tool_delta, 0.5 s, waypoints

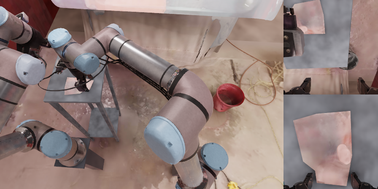R -266 734 453, 7 100 0, 11 0 99, 73. L -411 572 543, 1 89 46, -100 -1 6, 88. Camera 1645, 0 88 47, 100 -1 0

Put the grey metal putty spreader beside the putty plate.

R483502479500500500501
